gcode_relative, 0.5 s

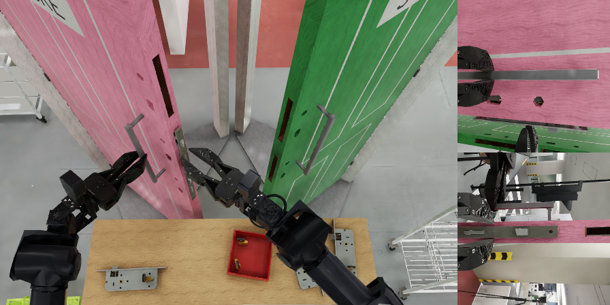R 555 89 315, 66 75 0, 75 -66 0, 27. L 579 217 273, 75 -64 -17, -65 -76 0, 14. Camera 149 -3 1148, 44 -1 -90, -4 -100 0

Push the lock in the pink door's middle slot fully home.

T1 G91 G1 X-3.8 Y-3.7 Z2.2 A0.3 B0.1 C0.7 S6.1
T2 G91 G1 X0.0 Y0.0 Z0.0 A0.0 B0.0 C0.0 S0.0
